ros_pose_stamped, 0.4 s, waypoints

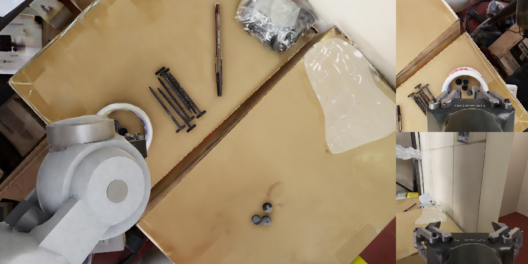R 420 -342 180, 93 26 -28, 27 -96 1, 102. L 552 227 42, 6 2 -100, -9 100 1, 22. Camera 593 151 720, -3 -7 -100, 2 -100 7
right_pose: {position: {x: 0.4200, y: -0.3423, z: 0.1805}, orientation: {x: -0.791, y: -0.111, z: -0.596, w: 0.079}}
right_gripper: {position: 0.1018}
left_pose: {position: {x: 0.5525, y: 0.2270, z: 0.0418}, orientation: {x: -0.047, y: 0.998, z: 0.006, w: 0.032}}
left_gripper: {position: 0.0219}

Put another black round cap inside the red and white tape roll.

left_pose: {position: {x: 0.5309, y: 0.1748, z: 0.0961}, orientation: {x: -0.047, y: 0.998, z: 0.003, w: 0.027}}
left_gripper: {position: 0.0215}
